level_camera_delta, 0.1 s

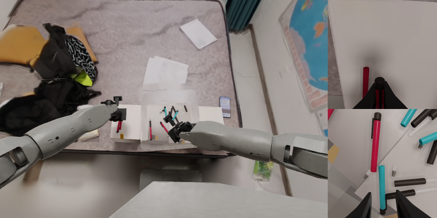R 59 909 213, -22 96 18, 76 5 65, 30. L -251 907 304, 2 99 13, 100 -2 0, 9. Base. Head 0 68. Camera 1094, 0 93 37, 100 0 0

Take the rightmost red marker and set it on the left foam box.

R500500500500500500501 L498504501500499501491 B500500500
